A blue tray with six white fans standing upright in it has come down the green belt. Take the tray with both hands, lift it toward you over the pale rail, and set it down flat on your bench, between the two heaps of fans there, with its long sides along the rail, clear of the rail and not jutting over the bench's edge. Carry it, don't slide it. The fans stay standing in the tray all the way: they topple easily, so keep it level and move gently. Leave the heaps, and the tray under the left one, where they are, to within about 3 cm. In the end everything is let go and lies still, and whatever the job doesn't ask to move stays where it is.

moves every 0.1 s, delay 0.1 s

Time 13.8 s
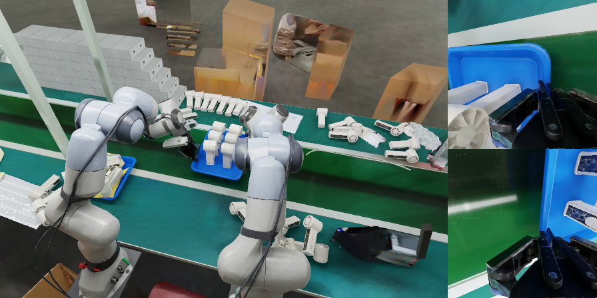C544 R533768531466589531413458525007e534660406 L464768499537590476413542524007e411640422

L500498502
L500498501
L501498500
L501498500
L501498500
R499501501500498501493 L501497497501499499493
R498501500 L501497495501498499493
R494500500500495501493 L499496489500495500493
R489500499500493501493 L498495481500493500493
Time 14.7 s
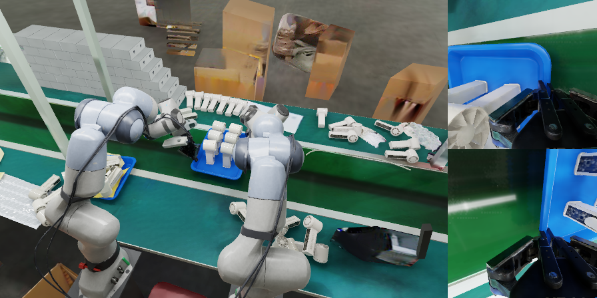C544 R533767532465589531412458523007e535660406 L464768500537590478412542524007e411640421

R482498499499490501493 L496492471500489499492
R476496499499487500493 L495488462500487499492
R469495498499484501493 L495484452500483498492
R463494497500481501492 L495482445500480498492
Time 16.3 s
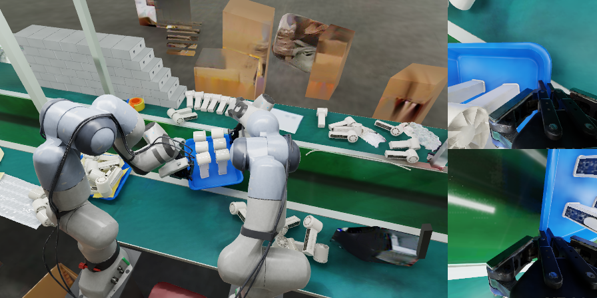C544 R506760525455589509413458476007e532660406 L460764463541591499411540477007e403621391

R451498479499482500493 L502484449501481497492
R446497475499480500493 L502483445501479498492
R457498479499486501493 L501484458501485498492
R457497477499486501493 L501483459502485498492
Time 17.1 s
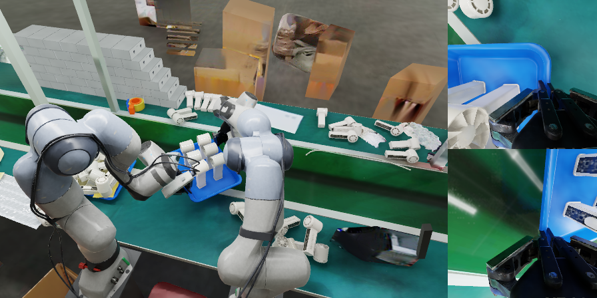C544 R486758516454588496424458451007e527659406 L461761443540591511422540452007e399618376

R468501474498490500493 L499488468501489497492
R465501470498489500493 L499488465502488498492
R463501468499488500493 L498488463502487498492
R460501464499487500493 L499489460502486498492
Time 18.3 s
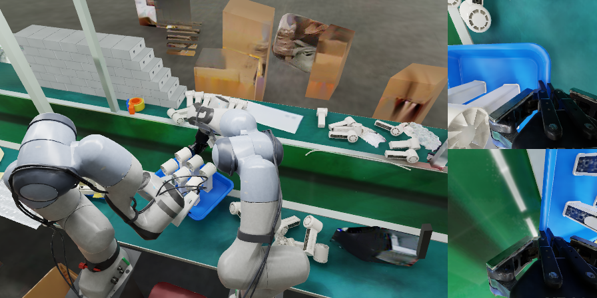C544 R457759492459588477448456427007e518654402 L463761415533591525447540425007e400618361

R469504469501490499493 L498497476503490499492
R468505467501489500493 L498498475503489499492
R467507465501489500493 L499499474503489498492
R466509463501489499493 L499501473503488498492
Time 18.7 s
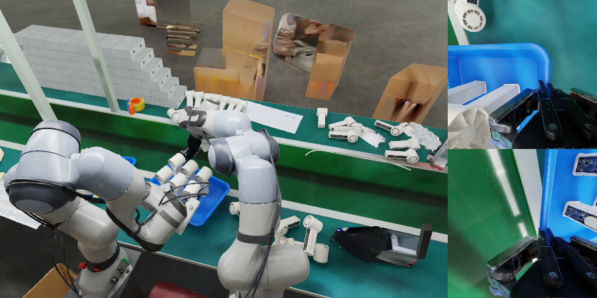C544 R448761483461588472457456421007e515653400 L462762408529591528455539420007e403620354

R465510462501489499493 L499502473503488498492
R465511461502489499493 L498504474504487498492
R466512463502489500493 L499505476504488498492
R476509472502492500493 L500503484504491498492
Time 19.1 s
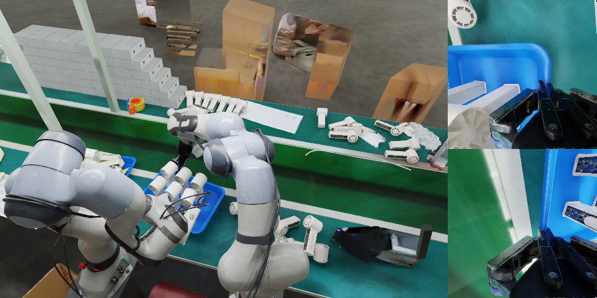C544 R438764472465588467467455417007e511653399 L461765399526591531465539415007e405622347

R479509476502493500493 L501503487504492498492
R482509479502494500493 L501503490504493499492
R484509480502495500493 L502502491504493499492
R484510481502495500493 L502502492503493499492
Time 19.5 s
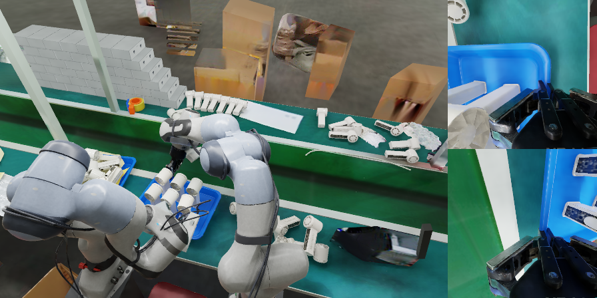C544 R433766467467588464473455415007e509652398 L461768395523591533470540413007e408624342

R486510483502496500493 L501502493503494499492
R487510484502497500493 L501502494503494498492
R489509486502497500493 L501501496504495498492
R489509488502498500493 L501501497504495498492
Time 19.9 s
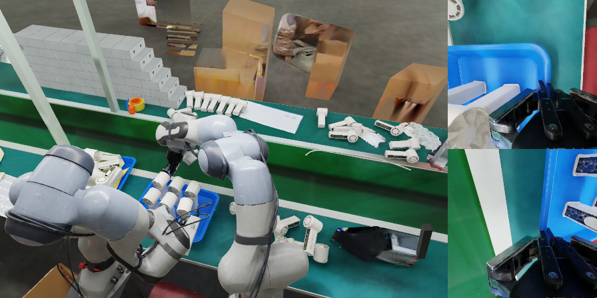C544 R430768463469588464476455414007e508652398 L461769392522591534473539412007e410625340

R490509488502498500493 L501501498504495499492
R490509489 L502501498504495499492
R492509490502498500493 L502500499504496499492
R492508491 L502499500504496499492
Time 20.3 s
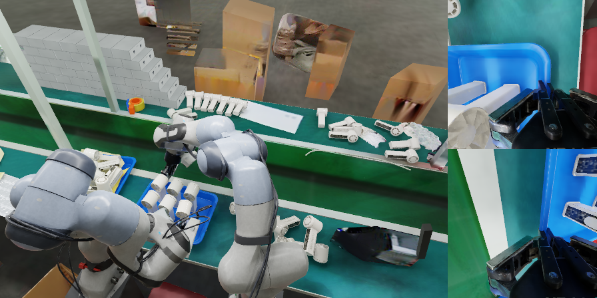C544 R429769461469588463478456413007e507652398 L461771391521591535475539412007e410626339

R492508491 L501499500504496499492
R493508492 L501498500504497499492
R493507493 L501498501504497499492
R494507494 L501497502504497499492
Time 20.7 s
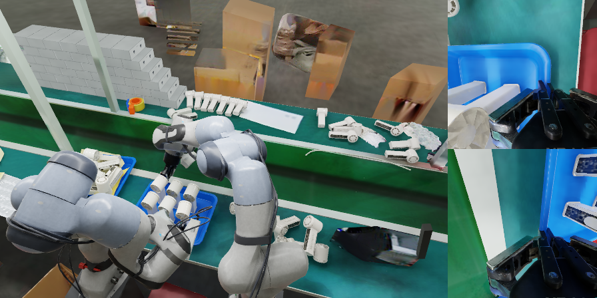C544 R428769460470588463478456413007e507652397 L461771390521591535476539411007e411627338

R495506494 L502497502504497499492
R495506494 L502497502503497499492
R495506494 L501497502503498499492
R495506495 L501497502503499499492
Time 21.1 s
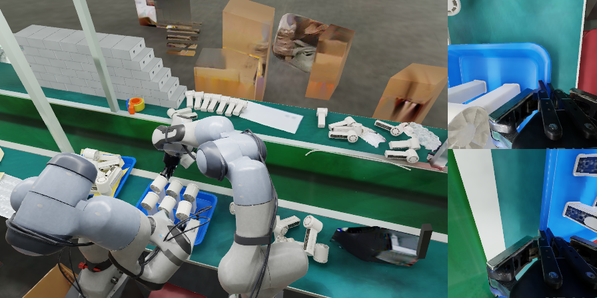C544 R428770460470588464479457412007e506652397 L461771390521591536478541411007e411627336

R497504496 L500497502
R499502496 L499498501
R501500497 L499498501
R501499498 L499499501
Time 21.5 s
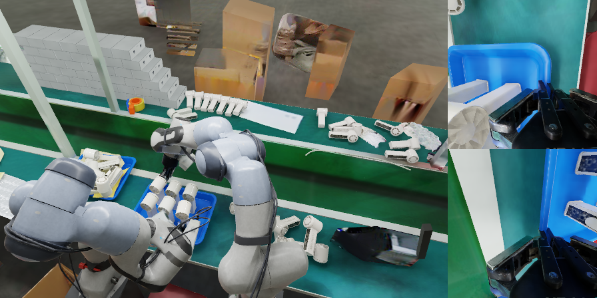C544 R427771459470589465479458412007e506652397 L461771390522590538479543412007e411628334

R501498498 L499499502
R501498498 L499499502
R501498498 L499499502
R500498498 L498500501
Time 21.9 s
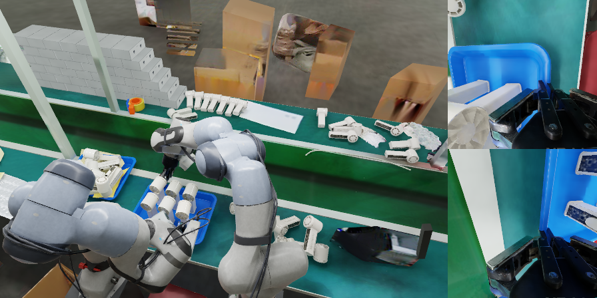C544 R427771460470589465478458412007e506652397 L461770391522590539478543412007e411629333

R500499497 L498500501
R499499496 L498501500
R499500496 L497501500
R499503496 L497504500
R499506496 L497507500
R499510496 L497512500
R499513497 L498515501
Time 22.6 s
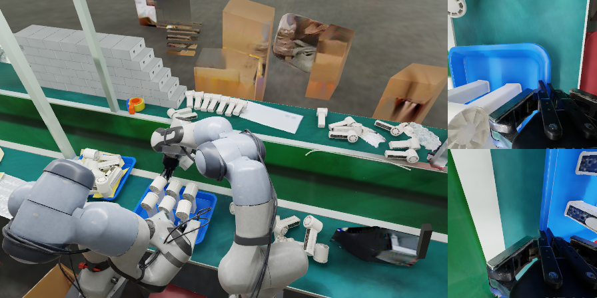C544 R427771459470589465478458412007e506652397 L461770390522590539478543412007e411629333

R499512499 L498515502
R499513501 L499515505
R499513501 L499515506
R499512501 L500512506
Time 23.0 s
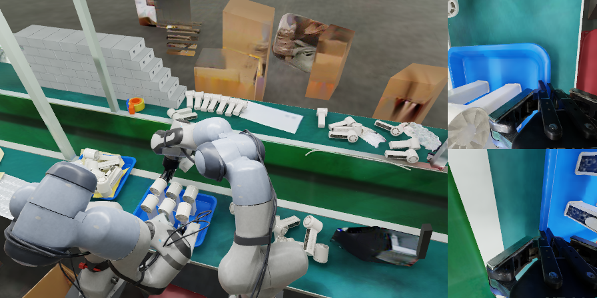C544 R427773459470589465477458412007e505653397 L461773389522590538477542412007e412630332

R499511501 L500512506
R498511501 L500511506
R498510501 L500511506
R498510501 L500510506
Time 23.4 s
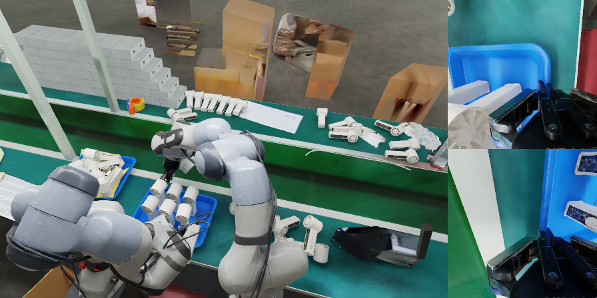C544 R427775459470589465477458412007e505653398 L461775389522590538476542413007e413631330

R498510501 L500510507
R498510501 L500510507
R498510501 L500510506e506509489
R498510501 L500509506e505509489
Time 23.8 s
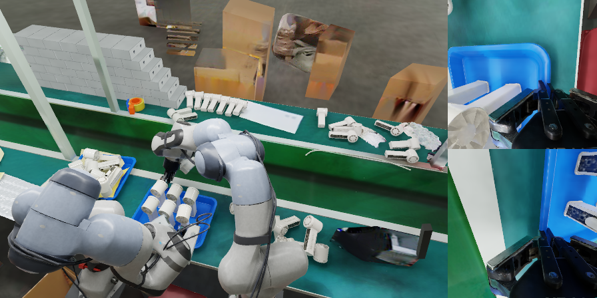C544 R428776459470589465477458412007e505654398 L461776389522590538476542413007e414632329

R497509501 L500508506
R497508501 L498508506
R497507502 L498507507
R497507502 L498506507
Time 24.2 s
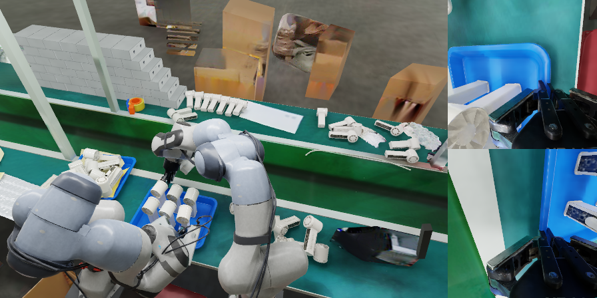C544 R428777459470589465477458412007e505654398 L462777389522590538477543413007e414633328

R497507501 L498505506
R496506501 L497504506
R496505501 L497502506
R496504501 L497502506
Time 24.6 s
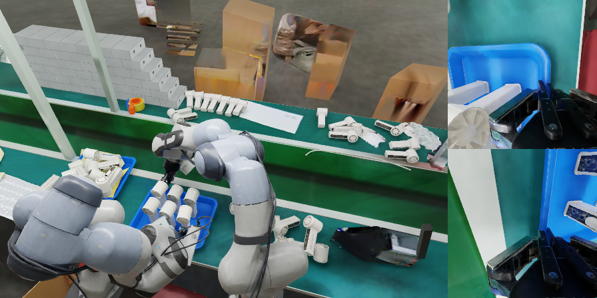C544 R428777459470589466477458412007e505654398 L462778389522590538477543413007e415634327

R496504501 L497502506
R496505501 L497503506
R496506501 L497503506
R496507501 L497504506
R496508501 L497505506
R496508501 L497505506
R496507501 L497505506
R496507501 L497505506
R496507501 L497505506
R496507501 L497505506
R496507501 L497505506
R496507501 L497505506
R496507501 L497505506
R498504500499498501533 L499503503500498500533
R501500500499498501533 L500500501500498500533
R501499501499498501533 L500500500500498500533
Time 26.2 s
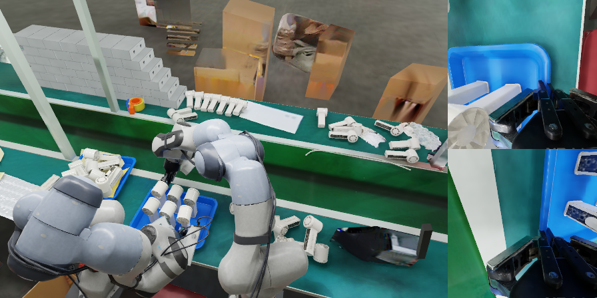C544 R428777458470589465477458412017e505654398 L461777390522589539477544413018e415634327

R501499503499499501522 L501500495499498500521
R501498506500499501510 L502500490498498499509
R502499508 L502499487497499499500
R502495511 L502495484497499499500
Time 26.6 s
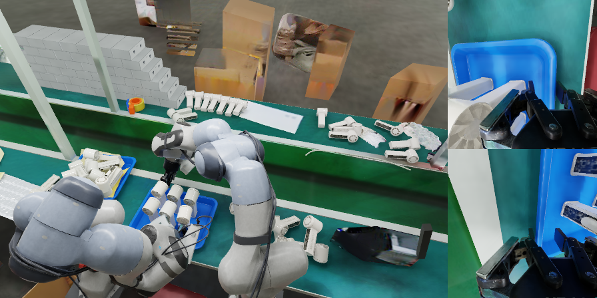C544 R428776458470589465478458412040e505654398 L461777392521589541477545414040e415634326

R503492513 L502491481496499499500
R504484516 L502482476496499498500
R505477518 L503475472495499498500
R506470518 L502468468493500498500
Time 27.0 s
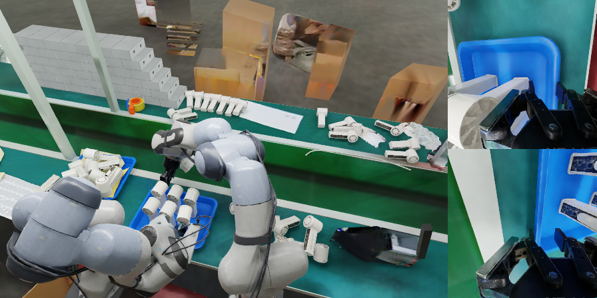C544 R428772460470588464479457412040e506652397 L461773393520587545477549416040e412633327

R506465517 L499463468492499499500
R505463514 L496463469490499500500
R504463512 L492468470488499501500
R503476510 L487485472488499503500
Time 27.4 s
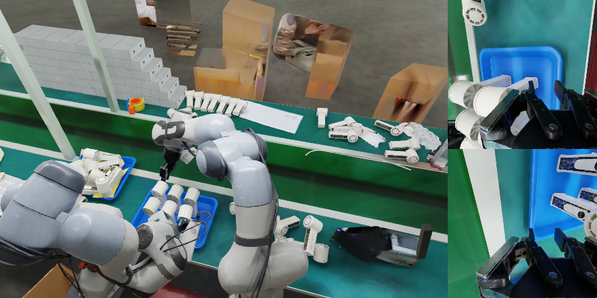C544 R429760462470588464480458412040e507649395 L464757390525585547480552417040e403626335

R502488509 L483502475488500504500
R502499508 L483512479490500505500
R502505508498502499500 L485515485493501505500
R502506508498502499500 L487514488494501505500
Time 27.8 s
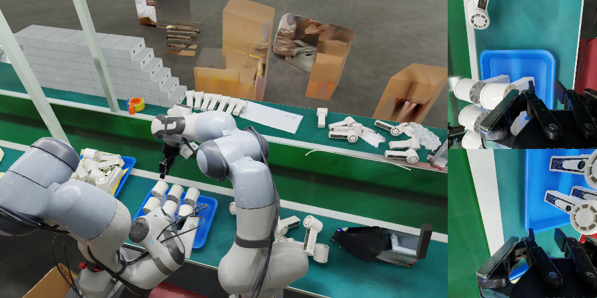C544 R429756462470589464481458411040e508647394 L463754387525587542481547414040e399622344

R501506508 L488513488495501505500
R501506509 L489513488495501505500
R499506508 L490512488495501504500
R499505506 L492511489495500504500
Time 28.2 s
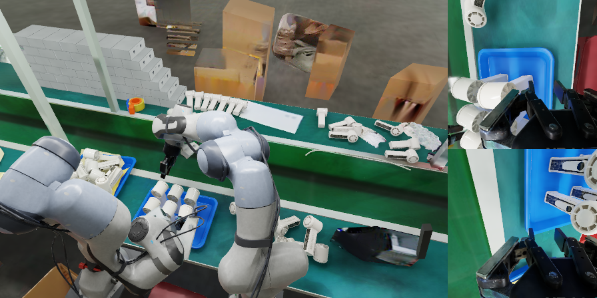C544 R430756463470588464479457412040e508648395 L462756386523588541479546414040e399621346

R498504504 L494508491496500502500
R499502502 L497504494
L499501497
R501498499
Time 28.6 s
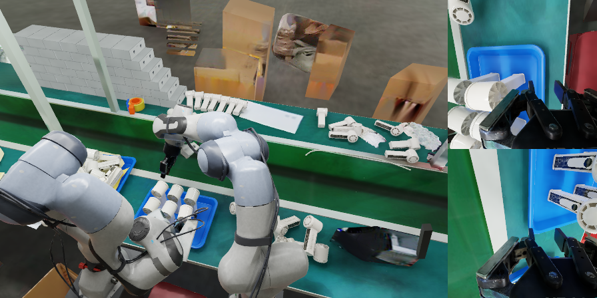C544 R429758465470588463479456413040e508650396 L460758383521590537477541412040e401620349

R502498499 L502498503
R502499498 L502498503
R502499498 L502498504
R502499498 L502498503
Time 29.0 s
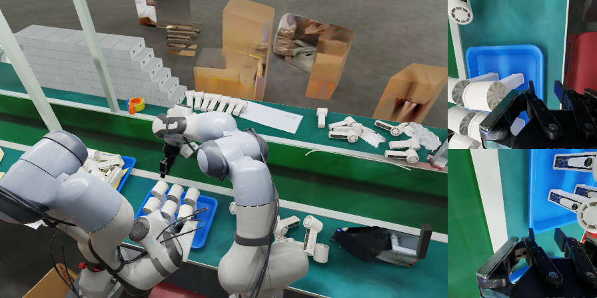C544 R429758465470588464479457412040e508650396 L460758383521590537478541412040e401620350

R502499498 L502498503
R502499498 L502498502
R502499498 L502498502
R502499498 L502498502
R502499498 L502498502
R502499498 L502498502
R502499498 L502498502
R502499498 L502498502
R502499498 L501499501
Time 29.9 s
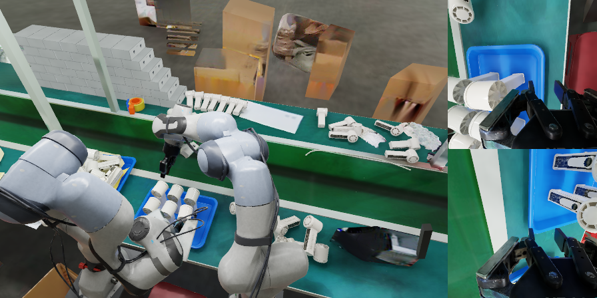C544 R429757465470588464479457412040e508650396 L460758384521590538478542412040e401620349

R502500498
hold
hold
L500502498
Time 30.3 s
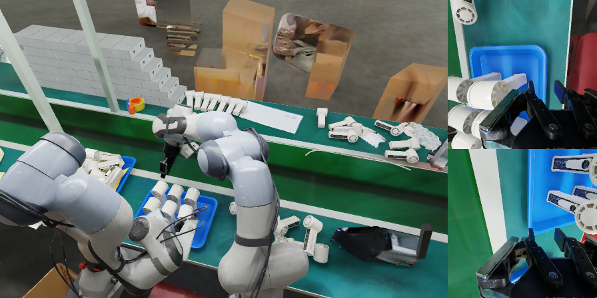C544 R430757464470588463479457412040e508649396 L461757384522590538478543412040e400621349

L499502499
R499501502 L499501499
R499501502
R499501502
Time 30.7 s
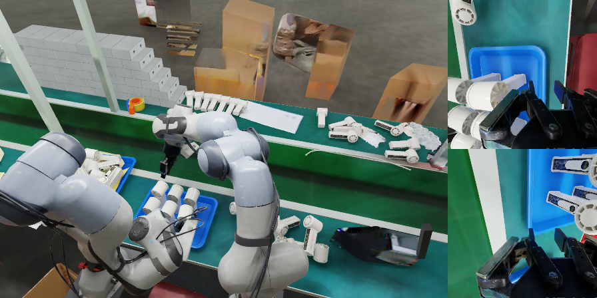C544 R430757464471588463479457412040e508649396 L461758384522590538478543412040e400621348

R499501502
R499501502
R499500502
R499500502
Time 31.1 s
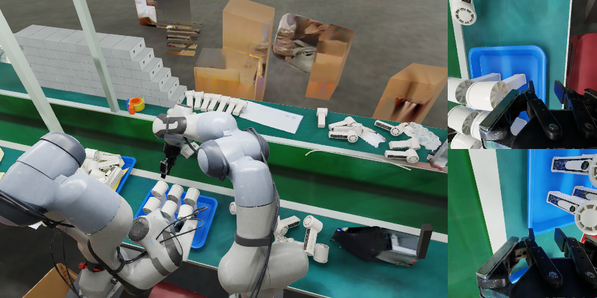C544 R430757464471588463479457412040e508649396 L461758384522590538478543412040e400621348

R498500502
R498500501
hold
hold
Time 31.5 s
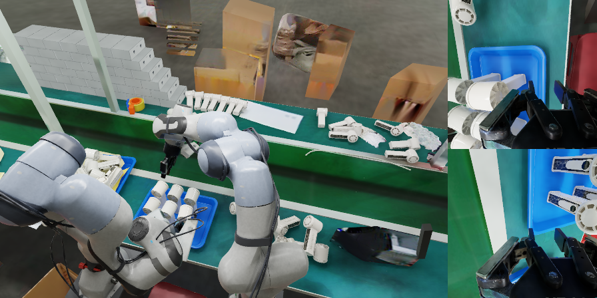C544 R430757464470588464479457412040e508649396 L461758384522590538478543412040e400621348

hold
hold
hold
hold
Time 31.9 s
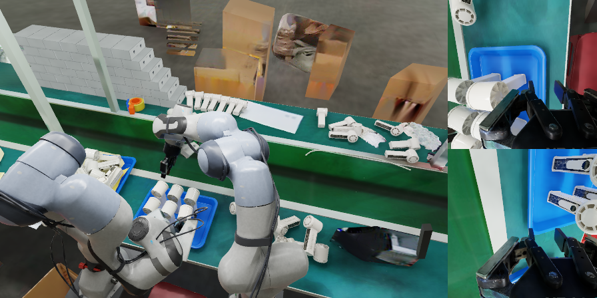C544 R430757464470588464479457412040e508649396 L461758384522590538478543412040e400621348

done
